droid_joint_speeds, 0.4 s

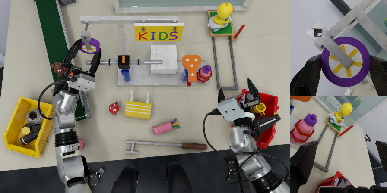R joints -6 -73 4 -27 35 29 -15, 357 -253 158, 99 2 -17, 13 -71 70, 81. L joints -52 31 3 35 9 -33 -19, 447 159 246, 81 -46 36, -9 -71 -70, 56. Camera 138 14 821, 28 0 -96, -2 -100 0

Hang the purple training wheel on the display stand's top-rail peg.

[0.00, 0.00, 0.00, 0.00, 0.00, 0.00, 0.00, 0.00, -0.10, -0.01, -0.02, 0.20, 0.03, -0.10, 0.02, 0.45]
